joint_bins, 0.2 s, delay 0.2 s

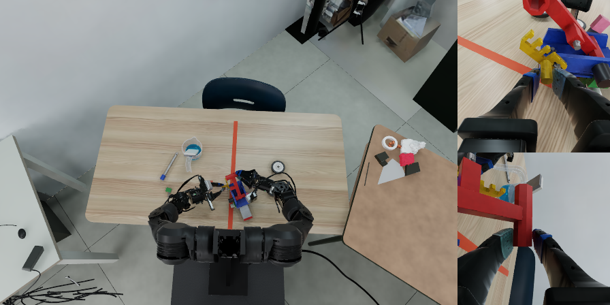R joints 26 25 -58 40 -41 -37 53, 304 -32 121, 37 92 -11, 13 6 99, 19. L joints -23 -25 70 37 -17 -28 -50, 259 37 62, 38 -89 -26, -91 -41 6, 11. Camera -41 -6 1324, 35 1 -94, 2 -100 -1

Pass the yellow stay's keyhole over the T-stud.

128 128 128 127 128 128 129 0 132 124 129 138 138 156 129 0
